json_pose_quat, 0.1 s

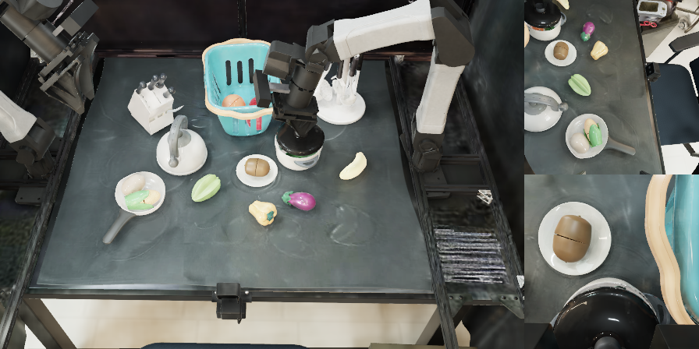R 39 -164 97, -2 26 -97, 100 9 0, 23. L -78 271 310, -26 -64 -73, -96 10 25, 52. Camera -828 -54 1036, 62 -1 -79, -2 -100 0
{"right": {"position": [0.039, -0.164, 0.097], "rotation": [0.096, -0.668, -0.733, -0.089], "gripper": 0.023}, "left": {"position": [-0.078, 0.271, 0.310], "rotation": [0.340, 0.654, -0.660, 0.145], "gripper": 0.052}}

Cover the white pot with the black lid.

{"right": {"position": [0.040, -0.161, 0.091], "rotation": [0.095, -0.669, -0.732, -0.085], "gripper": 0.013}, "left": {"position": [-0.078, 0.272, 0.310], "rotation": [0.340, 0.655, -0.659, 0.145]}}
